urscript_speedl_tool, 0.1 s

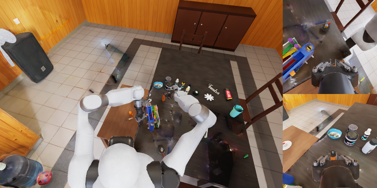R 259 1041 856, -20 71 68, 96 -1 30, 21. L 17 1022 501, 9 87 -48, -63 -32 -71, 17. Camera 1162, 2 77 63, 100 -2 0

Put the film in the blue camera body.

speedl(in_tool([-0.002, 0.000, 0.014, 0.00, 0.00, 0.00]), a=5) # right
rq_move(199) # right
speedl(in_tool([0.000, 0.000, 0.000, 0.00, 0.00, 0.00]), a=5) # left
rq_move(205) # left
